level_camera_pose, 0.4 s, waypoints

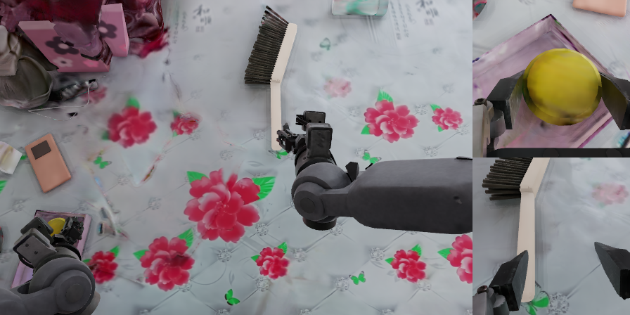R 109 758 440, 0 61 79, 100 1 -1, 66. L -463 810 211, -51 69 51, 70 0 71, 63. Camera 855, -5 90 43, 100 6 0
R527689360500561579600501499066 L384702303449569551570500571063

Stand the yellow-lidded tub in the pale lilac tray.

R519692362500563578600501499066 L384702303449569551570500571023
